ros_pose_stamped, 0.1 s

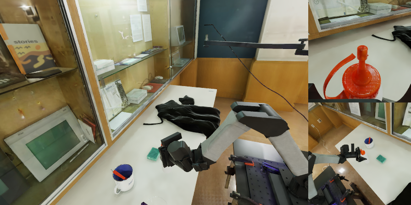R 523 -17 114, 73 -59 -33, -62 -78 3, 49. Camera 344 500 707, 35 -82 -46, -93 -36 -7
pose: {position: {x: 0.5228, y: -0.0172, z: 0.1145}, orientation: {x: 0.774, y: -0.261, z: 0.541, w: 0.200}}
gripper: {position: 0.0490}

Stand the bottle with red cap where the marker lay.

pose: {position: {x: 0.5263, y: -0.0070, z: 0.1223}, orientation: {x: 0.763, y: -0.275, z: 0.549, w: 0.200}}
gripper: {position: 0.0383}
